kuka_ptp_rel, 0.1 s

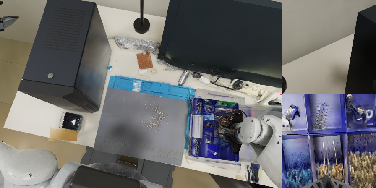R joints -96 42 66 -123 36 7 44, 270 -378 127, 1 1 -100, 100 5 1, 0. L joints 62 -14 -102 -73 -20 46 -81, 456 498 370, 71 -41 -57, -51 -86 -1, 80. Camera 160 -43 910, 23 6 -97, 24 -97 0

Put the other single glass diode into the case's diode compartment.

R: PTP_REL {A1 -0.42, A2 -0.26, A3 0.08, A4 0.06, A5 -0.21, A6 0.16, A7 -0.30}
R: GRIP(0.0)
